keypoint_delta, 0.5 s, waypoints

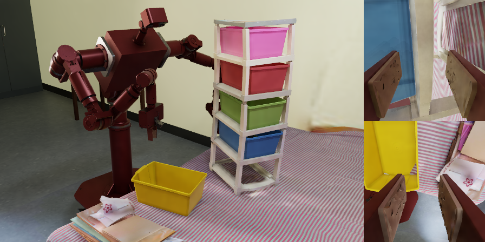R -134 588 1403, 0 100 0, -44 0 -90, 26. L 285 783 1947, 36 30 -89, -11 96 27, 37. Camera 1000, 0 34 94, 100 0 0

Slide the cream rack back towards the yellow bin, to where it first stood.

R500500500498500496502500504 L490466522500499501500508502
